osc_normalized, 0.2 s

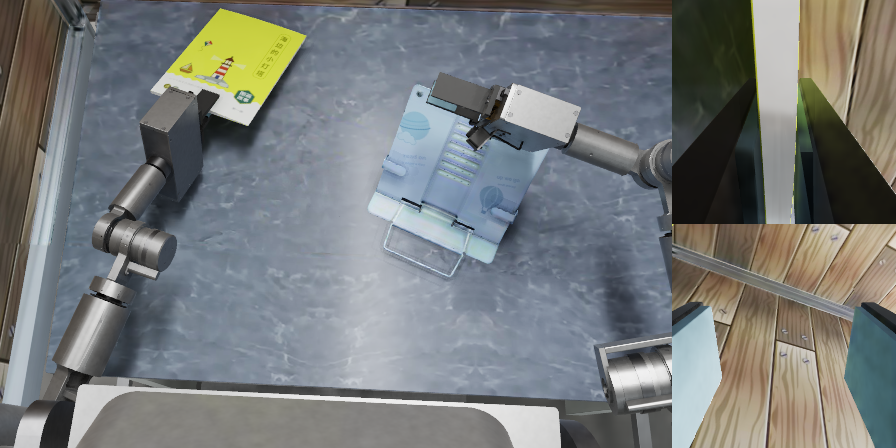R 483 -123 271, 29 95 10, -37 2 93, 46. L 558 218 87, 90 -30 -32, 31 -9 95, 7. Camera 62 -11 957, 33 2 -94, 5 -100 0

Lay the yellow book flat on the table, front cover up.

[0.000, 0.000, 0.000, 0.000, 0.000, 0.000, -0.11, -0.002, 0.003, -0.042, 0.003, -0.005, -0.002, 1.00]
